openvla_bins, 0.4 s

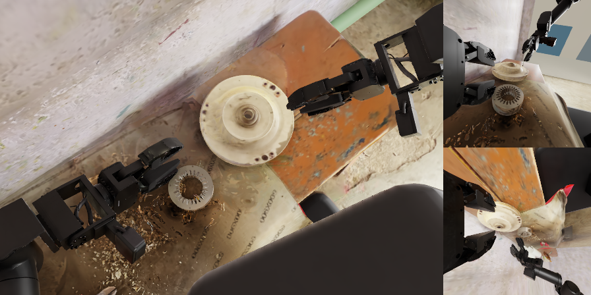R 150 -78 824, -79 34 52, -57 -6 -82, 53. L -89 16 819, 72 -43 55, -21 62 75, 42. Camera 883, 0 -23 -97

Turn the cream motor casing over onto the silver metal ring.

142 104 149 127 122 111 166 140 109 134 137 113 170 127
